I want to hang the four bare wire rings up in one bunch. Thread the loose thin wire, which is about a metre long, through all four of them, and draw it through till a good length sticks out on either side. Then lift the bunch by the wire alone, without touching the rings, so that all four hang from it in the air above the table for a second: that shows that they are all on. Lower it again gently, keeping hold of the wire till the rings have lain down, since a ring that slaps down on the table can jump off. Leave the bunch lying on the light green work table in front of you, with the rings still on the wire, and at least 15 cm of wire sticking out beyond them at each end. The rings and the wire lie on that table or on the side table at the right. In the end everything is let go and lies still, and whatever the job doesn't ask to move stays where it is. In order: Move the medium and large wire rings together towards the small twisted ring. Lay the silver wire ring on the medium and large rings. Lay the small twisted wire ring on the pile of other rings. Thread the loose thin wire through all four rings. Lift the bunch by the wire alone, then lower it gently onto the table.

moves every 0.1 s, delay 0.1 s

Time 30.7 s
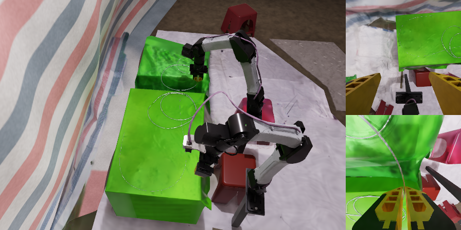C552 R536790531502600497600498494004 L521724371456589509515497599094

R490500465502490502497
R489501465502490502497
R490503458501489501497
R490502466501491501497
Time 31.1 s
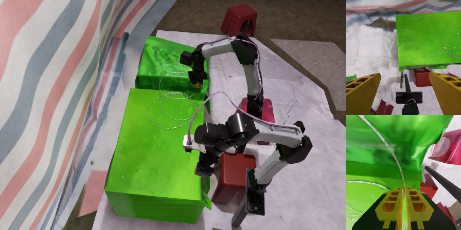C552 R534791519502600498600498507004 L521724371456589509515497599094

R491505468501493501497
R492507471501495501497
R493508470501495501497
R492506473501495501497
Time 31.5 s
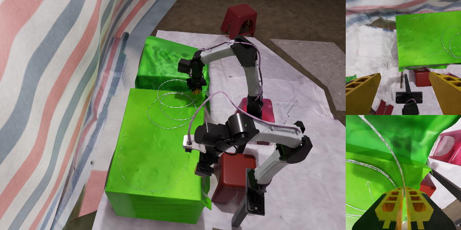C552 R532793509503600498599498517004 L521724371456589509515497599094

R493506480501497502497
R494507485
R496507486
R496506487501500501497
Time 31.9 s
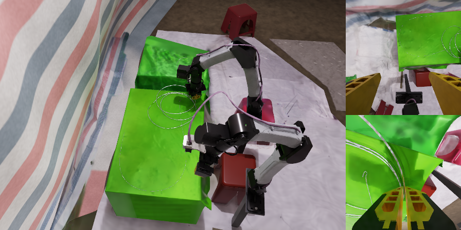C552 R531795504502600498598498520004 L521724371456589509515497599094

R495505488
R496505491
R497506492
R498508492
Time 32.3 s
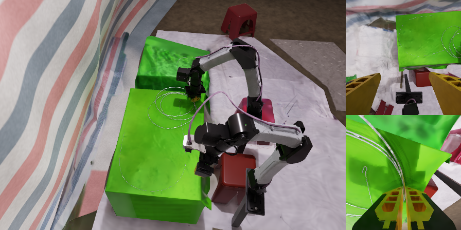C552 R530796502501600499598500521004 L521724371456589509515497599094

R499509491
R499509493
R500507495
R500506496
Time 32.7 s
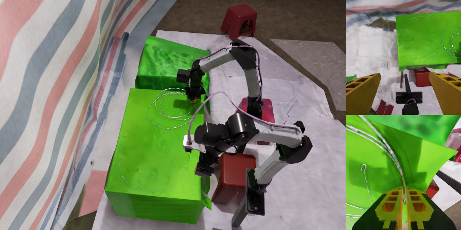C552 R529797500500600499598500521004 L521724371456589509515497599094

R500506496
R500506496
R501506496
R501506497
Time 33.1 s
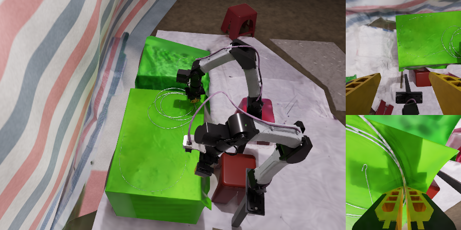C552 R529797500499600499598501520004 L521724371456589509515497599094

R502506499
R502505500
R502504500
hold
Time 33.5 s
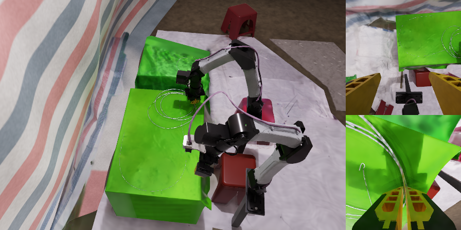C552 R529798499501600499598500520004 L521724371456589509515497599094

hold
hold
hold
R500500501500499500514
R500500501500499500510
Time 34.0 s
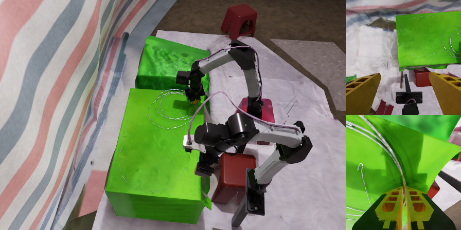C552 R529798499501600499598499520005 L521724371456589509515497599094

R500500500500499500508
hold
hold
hold
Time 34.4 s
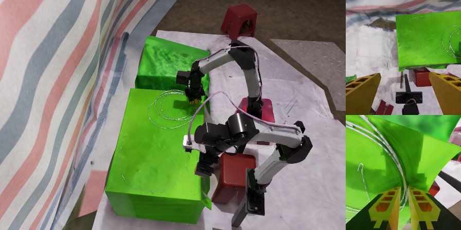C552 R529798499501600499598499520014 L521724371456589509515497599094

R500496500
R500492500
R501483505
R502475509500501500500
R502469522500505500506
R502466534500507502506
R503470532500507502500
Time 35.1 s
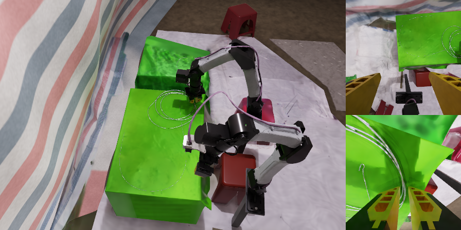C552 R530795503503600499598497518019 L521724371456589509515497599094

R506475534501507502500
R506478535500507502500
R506479542501508502500
R503481533501507503500
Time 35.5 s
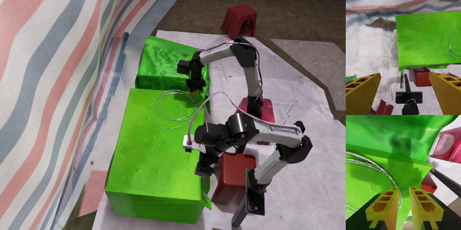C552 R532791515503600499600498508019 L521724371456589509515497599094

R504485533500506502507
R506488534500506501507
R505488541500508501500
R505491534499507500500
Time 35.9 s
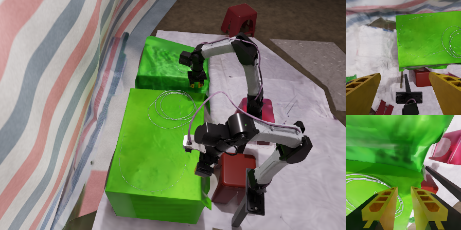C552 R534788526500600500600500500025 L521724371456589509515497599094

R506493533499507500500
R507493534499507499500
R507491540499508500500
R506492533499507500500
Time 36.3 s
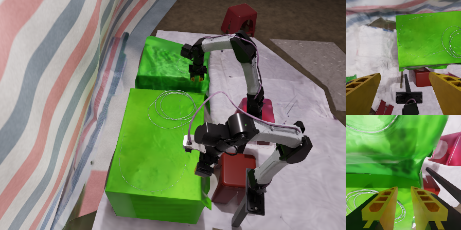C552 R535788537501600500600499492025 L521724371456589509515497599094

R508492533499507500506
R508492533499507499506
R507491540499508500500
R507492531499507500500
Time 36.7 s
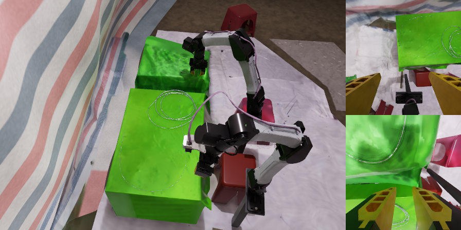C552 R536787549500600500599500484031 L521724371456589509515497599094

R509494532499507500500
R509495531498507499500
R507495535498507500500
R507496528498506500500
